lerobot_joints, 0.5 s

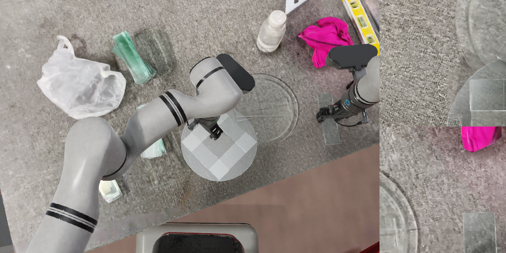R joints 48 76 -115 -56 -108 -88 188, 389 -344 14, 0 0 -100, 9 -100 0, 38. L joints -95 -112 125 36 107 87 -189, 359 -21 23, 0 1 -100, -71 -70 -1, 47. Camera 157 -1 880, 23 2 -97, 1 -100 -2
{"right_j1.pos": 48.2, "right_j2.pos": 75.5, "right_j3.pos": -114.6, "right_j4.pos": -55.7, "right_j5.pos": -107.7, "right_j6.pos": -87.9, "right_j7.pos": 187.9, "right_grip.pos": 61, "left_j1.pos": -95.1, "left_j2.pos": -112.1, "left_j3.pos": 124.8, "left_j4.pos": 36.2, "left_j5.pos": 106.7, "left_j6.pos": 87.4, "left_j7.pos": -188.9, "left_grip.pos": 75}

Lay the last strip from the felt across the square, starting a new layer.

{"right_j1.pos": 49.3, "right_j2.pos": 74.3, "right_j3.pos": -114.1, "right_j4.pos": -58.6, "right_j5.pos": -106.9, "right_j6.pos": -90.6, "right_j7.pos": 188.7, "right_grip.pos": 44, "left_j1.pos": -93.7, "left_j2.pos": -107.9, "left_j3.pos": 123.8, "left_j4.pos": 43.9, "left_j5.pos": 105.8, "left_j6.pos": 91.4, "left_j7.pos": -195.7, "left_grip.pos": 76}
